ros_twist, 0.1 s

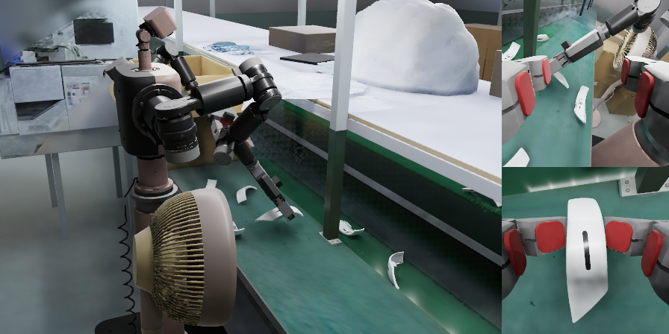R 446 -170 59, 57 11 -81, -5 -98 -17, 12. L 323 37 274, -5 -95 -30, -93 -7 37, 106. Camera -322 -1718 867, 35 87 -34, 93 -37 0

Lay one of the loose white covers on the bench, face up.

right_twist: {linear: {x: -0.066, y: 0.022, z: -0.106}, angular: {x: -0.19, y: 0.13, z: -0.16}}
right_gripper: {position: 0.001}
left_twist: {linear: {x: 0.000, y: 0.000, z: 0.000}, angular: {x: 0.00, y: 0.00, z: 0.00}}
left_gripper: {position: 0.106}
